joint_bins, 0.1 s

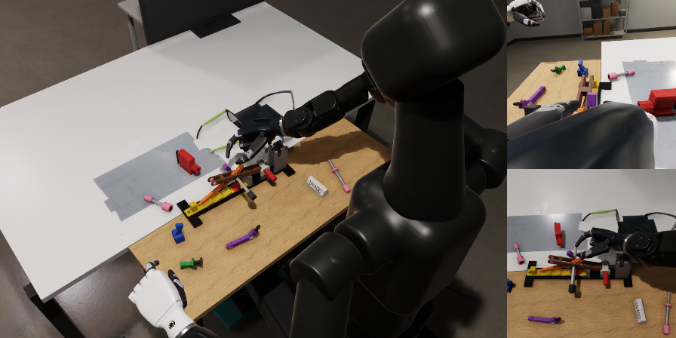R joints -82 -25 107 17 79 -2 -17, 502 70 103, -17 94 -30, 99 15 -9, 29, tips -31 84 170, -32 135 177, -33 99 117, -52 101 114, -69 103 109. L joints 32 36 31 -36 12 4 -5, 277 395 163, 78 -40 -49, 63 44 64, 25, tips -7 88 173, -7 135 184, 6 98 122, 25 101 123, 44 103 122. Camera -267 552 1054, 55 -39 -74, -58 -81 0

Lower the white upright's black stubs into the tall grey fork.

126 127 126 126 127 128 131 92 128 128 128 128 128 128 128 128 128 128 128 128 128 128 128 128 128 128 128 128 128 128 75 128 128 128 128 128 128 128 128 128 128 128 128 128 128 128
